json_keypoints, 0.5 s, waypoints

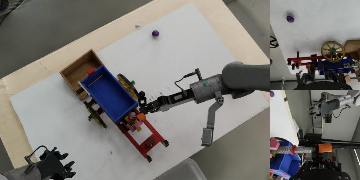R 349 -62 245, 24 95 -17, 2 17 98, 7. L 349 187 194, 9 -50 -86, 99 17 0, 21. Camera 189 64 1038, 27 -16 -95, -51 -86 0
{"right": {"points": [319.9, -176.1, 266.3, 349.0, -64.0, 232.3, 349.5, -59.3, 258.7]}, "left": {"points": [338.6, 247.1, 297.2, 368.8, 190.7, 193.6, 328.8, 183.9, 193.6]}}

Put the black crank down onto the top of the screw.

{"right": {"points": [319.8, -159.4, 247.8, 339.9, -41.8, 231.3, 339.1, -40.6, 251.2]}, "left": {"points": [338.7, 247.1, 297.3, 368.5, 190.7, 193.7, 329.1, 184.0, 193.7]}}
